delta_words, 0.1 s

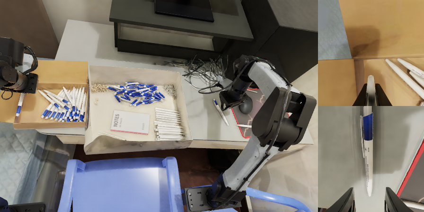R 421 658 384, 10 99 -12, 93 -5 37, 33. L -375 624 383, -24 87 43, 97 23 7, 8. Camera 715, 16 87 47, 98 -18 0

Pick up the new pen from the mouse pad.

R right 2 down 11 near 2 tipnear 4 tipleft 1 open 1 L left 4 down 13 near 5 tipnear 5 ccw 1 close 8
